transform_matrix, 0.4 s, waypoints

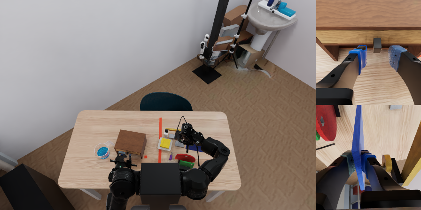R 295 -190 184, 1 -32 -95, 98 -19 8, 8. L 251 211 91, 85 -15 -51, -18 -98 0, 32. Camera -180 -2 1279, 57 1 -82, 1 -100 -1
right matrix: 0.208 0.978 0.009 0.295 0.926 -0.194 -0.324 -0.190 -0.315 0.076 -0.946 0.184; gripper: 0.008
left matrix: 0.497 -0.182 0.848 0.251 -0.096 -0.983 -0.155 0.211 0.862 -0.004 -0.506 0.091; gripper: 0.032

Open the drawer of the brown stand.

right matrix: 0.213 0.977 0.009 0.301 0.930 -0.200 -0.309 -0.191 -0.301 0.074 -0.951 0.187; gripper: 0.000
left matrix: 0.499 -0.176 0.849 0.258 -0.085 -0.984 -0.155 0.209 0.862 0.005 -0.506 0.090; gripper: 0.000
